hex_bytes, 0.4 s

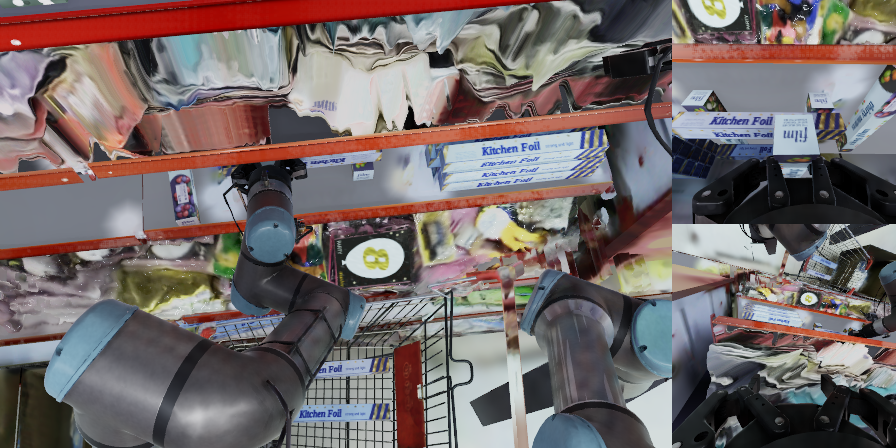R 378 683 483, -22 85 48, -94 -7 -32, 87. L -129 1115 561, -10 64 77, -99 1 -14, 38. Camera 1226, 0 94 35, 100 0 0

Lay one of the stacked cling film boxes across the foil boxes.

80080080080080080000988126571182E7C0826FFE
